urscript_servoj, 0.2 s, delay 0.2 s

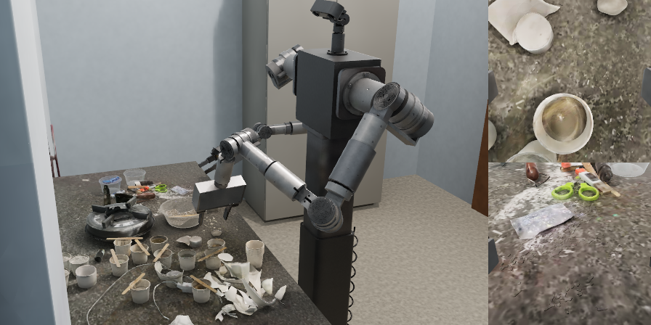R joints 60 -73 -78 -118 29 25 -7, 359 -413 73, 91 2 -42, 0 -100 -3, 80. L joints -127 -78 141 -102 -48 91 22, 492 146 116, 5 -41 -91, -99 -11 0, 78. Camera 945 1676 887, -32 -88 -34, -94 34 0
servoj([1.0508, -1.2718, -1.3542, -2.0579, 0.4988, 0.4410, -0.1160]) # right
rq_move(0) # right
servoj([-2.2146, -1.3672, 2.4668, -1.7825, -0.8432, 1.5952, 0.3772]) # left
rq_move(6) # left

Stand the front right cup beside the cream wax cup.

servoj([-2.1907, -1.3072, 2.4412, -1.7727, -0.8696, 1.5674, 0.4561]) # left
rq_move(5) # left
